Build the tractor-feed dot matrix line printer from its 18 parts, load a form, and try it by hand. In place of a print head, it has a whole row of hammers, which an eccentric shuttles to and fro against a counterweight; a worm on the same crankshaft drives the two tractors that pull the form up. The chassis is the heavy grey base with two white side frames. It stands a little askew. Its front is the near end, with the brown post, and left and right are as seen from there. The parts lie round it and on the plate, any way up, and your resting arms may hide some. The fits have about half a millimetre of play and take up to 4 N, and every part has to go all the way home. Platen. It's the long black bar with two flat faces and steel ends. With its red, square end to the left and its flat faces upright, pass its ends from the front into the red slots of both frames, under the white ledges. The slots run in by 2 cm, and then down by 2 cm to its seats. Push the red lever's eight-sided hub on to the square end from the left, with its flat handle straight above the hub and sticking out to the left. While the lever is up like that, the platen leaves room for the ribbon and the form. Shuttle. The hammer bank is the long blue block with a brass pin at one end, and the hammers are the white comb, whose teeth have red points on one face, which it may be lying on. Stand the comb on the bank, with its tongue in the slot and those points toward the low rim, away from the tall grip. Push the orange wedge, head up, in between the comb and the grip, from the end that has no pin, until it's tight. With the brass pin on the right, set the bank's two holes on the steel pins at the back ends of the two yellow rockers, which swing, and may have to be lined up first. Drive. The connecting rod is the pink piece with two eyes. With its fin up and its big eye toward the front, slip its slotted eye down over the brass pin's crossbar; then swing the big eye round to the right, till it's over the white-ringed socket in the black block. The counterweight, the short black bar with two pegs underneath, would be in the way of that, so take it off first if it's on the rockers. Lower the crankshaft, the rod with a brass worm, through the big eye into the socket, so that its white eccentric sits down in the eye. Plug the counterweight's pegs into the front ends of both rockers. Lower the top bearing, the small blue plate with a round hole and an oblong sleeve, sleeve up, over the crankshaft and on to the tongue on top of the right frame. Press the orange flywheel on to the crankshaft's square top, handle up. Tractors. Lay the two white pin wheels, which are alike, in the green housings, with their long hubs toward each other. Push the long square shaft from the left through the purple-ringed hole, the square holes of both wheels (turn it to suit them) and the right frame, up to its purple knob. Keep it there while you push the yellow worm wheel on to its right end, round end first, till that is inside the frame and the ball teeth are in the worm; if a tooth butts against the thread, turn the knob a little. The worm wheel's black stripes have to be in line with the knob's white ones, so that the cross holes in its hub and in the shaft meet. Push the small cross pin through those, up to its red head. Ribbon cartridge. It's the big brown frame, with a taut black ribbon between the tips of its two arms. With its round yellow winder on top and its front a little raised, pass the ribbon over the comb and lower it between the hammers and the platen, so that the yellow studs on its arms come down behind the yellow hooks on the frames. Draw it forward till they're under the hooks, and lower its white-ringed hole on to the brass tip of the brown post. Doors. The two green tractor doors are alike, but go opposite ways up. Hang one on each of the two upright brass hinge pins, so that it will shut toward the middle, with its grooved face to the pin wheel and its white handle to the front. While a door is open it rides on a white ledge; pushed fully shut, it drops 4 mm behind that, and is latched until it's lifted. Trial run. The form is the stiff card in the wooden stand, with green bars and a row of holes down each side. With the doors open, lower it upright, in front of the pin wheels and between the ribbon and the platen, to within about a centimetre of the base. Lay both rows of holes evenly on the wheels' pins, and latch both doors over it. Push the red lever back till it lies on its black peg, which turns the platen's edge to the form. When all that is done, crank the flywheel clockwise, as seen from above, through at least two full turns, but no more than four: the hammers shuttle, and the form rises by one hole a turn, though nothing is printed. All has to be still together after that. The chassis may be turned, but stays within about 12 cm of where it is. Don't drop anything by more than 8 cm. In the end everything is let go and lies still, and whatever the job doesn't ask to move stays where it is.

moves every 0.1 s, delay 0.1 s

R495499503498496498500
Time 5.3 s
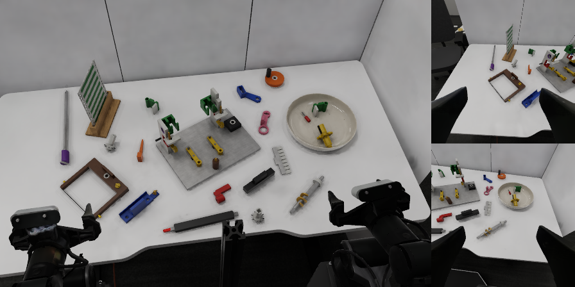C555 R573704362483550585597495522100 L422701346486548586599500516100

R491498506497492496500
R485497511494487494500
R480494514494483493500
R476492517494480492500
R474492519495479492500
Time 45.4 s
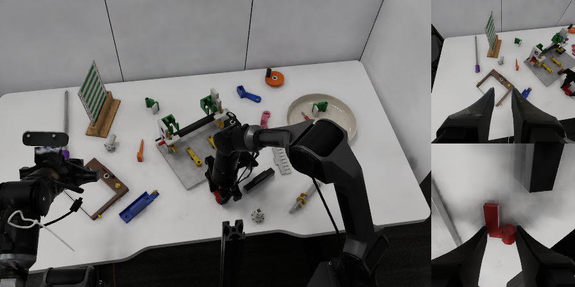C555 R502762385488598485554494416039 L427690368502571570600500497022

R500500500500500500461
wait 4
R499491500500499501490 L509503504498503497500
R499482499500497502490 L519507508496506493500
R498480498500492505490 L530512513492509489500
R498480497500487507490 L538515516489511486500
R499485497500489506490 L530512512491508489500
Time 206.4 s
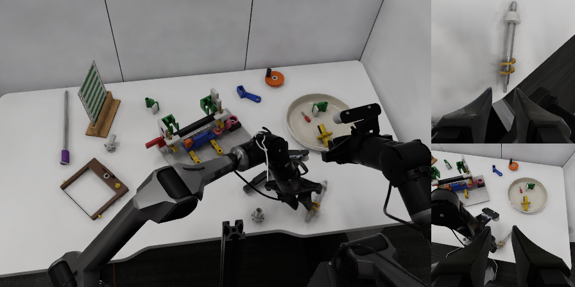C555 R564691382477572565595503530028 L556750375545586475580449468029

L502496495
L501497495
L501498497
L500498498
L499498499
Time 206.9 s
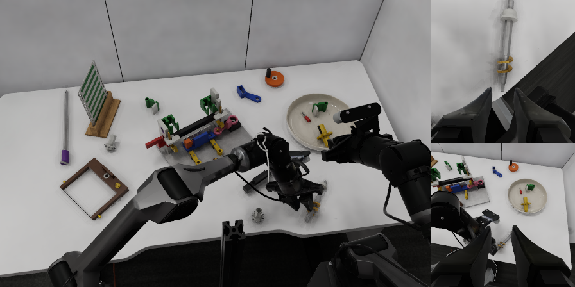C555 R563690383477572566595503530028 L557750374545585475579448468029

hold
L501502499504501500500
L503506499507501500500
L504510499511501500500
L506512501513501499500
L506513502511500499500
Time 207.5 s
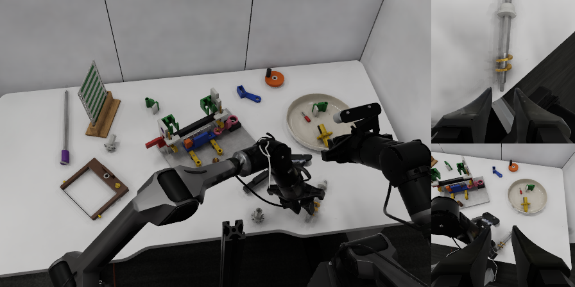C555 R563690383477572566595503530028 L557751372545586477580450466029

L506512504509500499500
L505510504507500499500
L504509504505500499500
L504511503
L504512503
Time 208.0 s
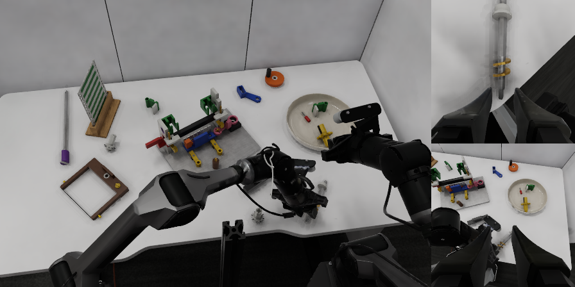C555 R563690383477572566595503530028 L560755371546588486579452461029

L504514503
L504511504
L503507504
L502504505
L502504504
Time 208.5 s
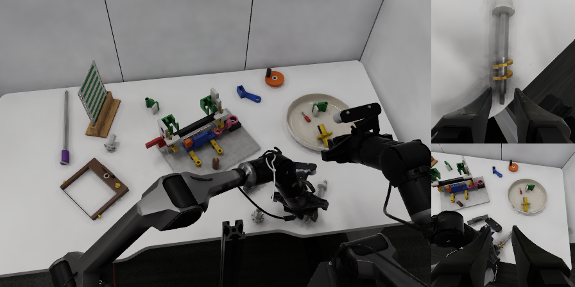C555 R563690383477572566595503530028 L561758371545588485579453461029

L502504504
L501504504
L501503504
L500502503
hold
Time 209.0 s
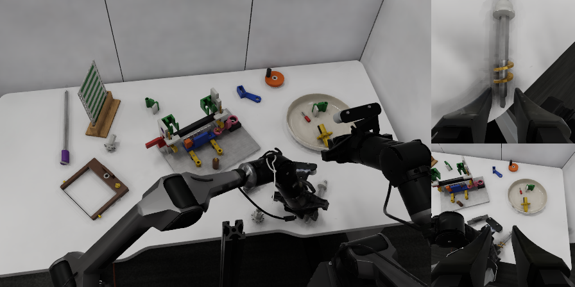C555 R563690383477572566595503530028 L561758372546588487579453460029

hold
hold
hold
L500500500500500500472
L500500500500500500472
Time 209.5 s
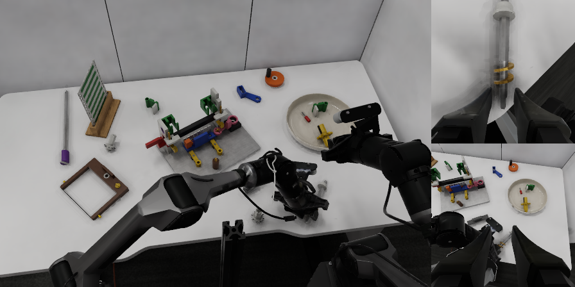C555 R563690383477572566595503530028 L561758372546588487579453460021

L500500500500500500486
L500500500500500500490
L500500500500500500490
L500500500500500500490
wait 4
R496501498497500502500 L498489503499499500490
R491502496494500504500 L496478506499498499490
R486508496488502508500 L491469512495493497490
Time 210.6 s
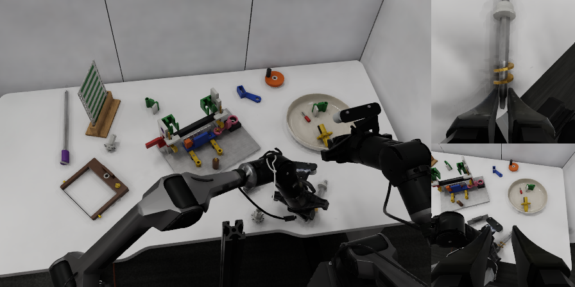C555 R563691383477572566595503530028 L561758372546588487579453460011

R482513496483504512500 L488461518492489494490
R481516498481505514500 L484457521490485492490
R481516499482505515500 L482457522488484491490
R486511499487504511500 L488467516491488493490
R487509500488504512500 L489466516491488492490
